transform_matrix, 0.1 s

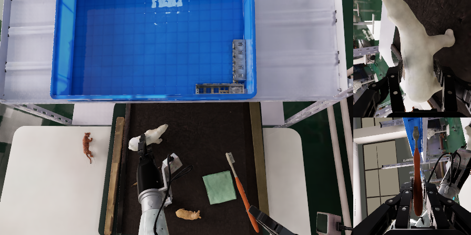R 366 -115 342, 57 82 2, -9 9 -99, 13. L 542 210 92, 76 28 -59, -52 -28 -81, 48. Camera 446 8 895, 23 11 -97, 7 -99 -10
right matrix: 0.816 -0.094 0.571 0.366 -0.564 0.094 0.821 -0.115 -0.131 -0.991 0.024 0.342; gripper: 0.013
left matrix: 0.390 -0.521 0.759 0.542 -0.918 -0.284 0.277 0.210 0.072 -0.805 -0.589 0.092; gripper: 0.048

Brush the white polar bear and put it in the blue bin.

right matrix: 0.815 -0.096 0.571 0.366 -0.564 0.094 0.821 -0.116 -0.132 -0.991 0.023 0.342; gripper: 0.000
left matrix: 0.391 -0.527 0.754 0.538 -0.917 -0.289 0.274 0.209 0.074 -0.799 -0.597 0.088; gripper: 0.003
